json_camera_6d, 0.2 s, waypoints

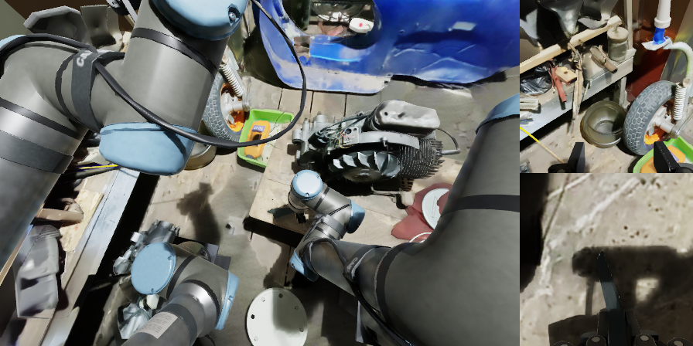R 144 138 833, 11 37 92, 12 92 -38, 17. L -169 -208 436, -41 -23 88, 75 -64 18, 62. Camera 850, -11 -38 -92
{"right": {"position": [0.144, 0.138, 0.833], "rotation": [0.987, -0.151, -0.054, 0.120, 0.918, -0.378], "gripper": 0.017}, "left": {"position": [-0.169, -0.208, 0.436], "rotation": [-0.521, -0.736, -0.432, 0.749, -0.637, 0.183], "gripper": 0.062}}

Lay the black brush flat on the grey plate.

{"right": {"position": [0.141, 0.137, 0.817], "rotation": [0.987, -0.151, -0.053, 0.121, 0.919, -0.375], "gripper": 0.000}, "left": {"position": [-0.169, -0.208, 0.435], "rotation": [-0.521, -0.737, -0.432, 0.749, -0.637, 0.183], "gripper": 0.062}}
